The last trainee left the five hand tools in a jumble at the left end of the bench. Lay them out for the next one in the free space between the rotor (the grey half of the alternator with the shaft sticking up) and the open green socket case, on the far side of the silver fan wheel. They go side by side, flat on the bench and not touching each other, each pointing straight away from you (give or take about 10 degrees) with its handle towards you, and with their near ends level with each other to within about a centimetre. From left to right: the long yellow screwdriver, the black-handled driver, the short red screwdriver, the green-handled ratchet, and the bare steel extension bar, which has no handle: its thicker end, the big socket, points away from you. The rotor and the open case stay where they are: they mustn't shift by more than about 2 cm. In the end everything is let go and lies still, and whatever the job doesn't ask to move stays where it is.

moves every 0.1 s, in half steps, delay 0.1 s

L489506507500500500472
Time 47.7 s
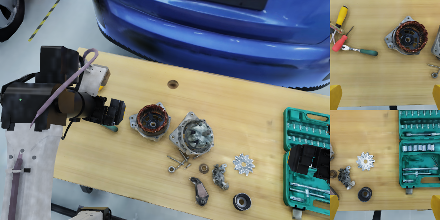C561 R591631285513589544596499473094 L457633320513588545597499474094

L479512516502500500472
L462524528503506497486
L450532538507512496500
L447536543511520493500
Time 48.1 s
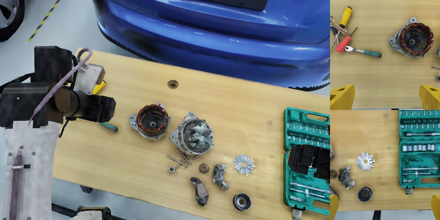C561 R591631285513589544596499473094 L452635323512588546597499476066

L449536542516528490500
L460530537516530490500
L464530536518534489500
L463528542520536489500
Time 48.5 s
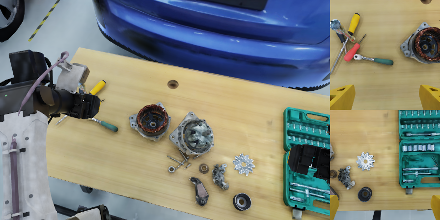C561 R591631285513589544596499473094 L440643331519584551595497469066

L461528541520534489500
L460530543522534488500
L458528544524534488500
L460526543524532488500
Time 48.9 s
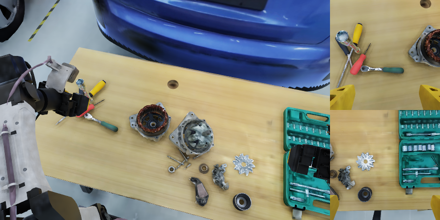C561 R591631285513589544596499473094 L432648338528579554591496459066

L458526546526532487500
L455518551530532488500
L453510551532530490500
L455504557535530491500
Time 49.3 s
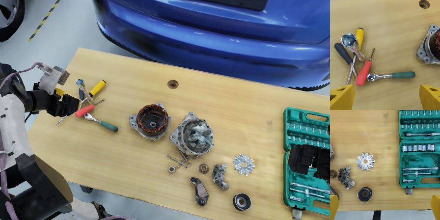C561 R591631285513589544596499473094 L423658344540573555586491449066

L456502561537530492500
L459502558535528493500
L467508558531524494500
L477506555528520495500
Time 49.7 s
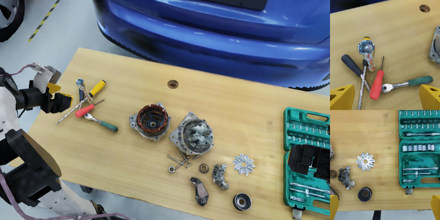C561 R591631285513589544596499473094 L415665353551564557578493438066

L484504550524516496500
L489492536522510496500
L500490531518508497500
L506488531516506498500
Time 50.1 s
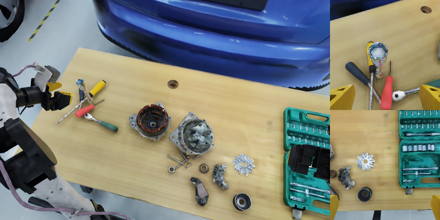C561 R591631285513589544596499473094 L413668358555561557575495434066

L510494532512504497500
L511498528509504496500
L518498522507504494500
L520500520504504493500
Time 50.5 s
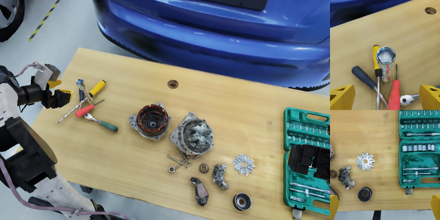C561 R591631285513589544596499473094 L412669361554559560575500433066

L520504520504502493500
L521508519502502493500
L524512514500504492500
L521508509499504490500
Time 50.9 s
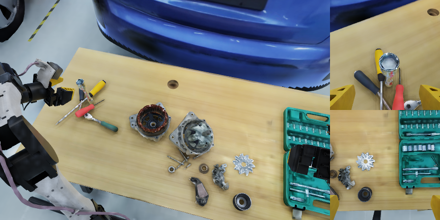C561 R591631285513589544596499473094 L414669364554558561574501433066

L514508507500502492500
L510506506500502494500
L512504505500502494500
L512504505500504494500
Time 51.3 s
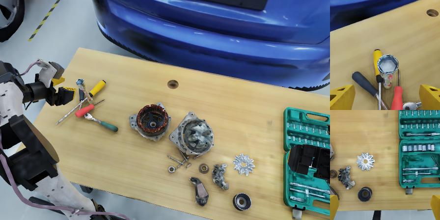C561 R591631285513589544596499473094 L414669364554558561575500433066

L512504505500504494500
L512502505502504493500
L512502505502504493500
L511500503502504493500
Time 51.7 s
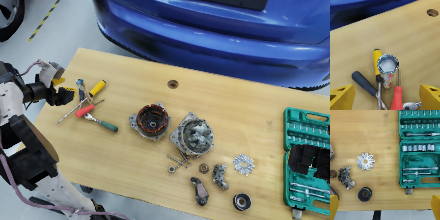C561 R591631285513589544596499473094 L414670364554558560575500433066

L511500503502504493500
L512500505502504493500
L512500505502504493500
L512500505502504493500
L512500505502504493500
L511500503502504493500
L511500503501502496500
L509498504
L507498502
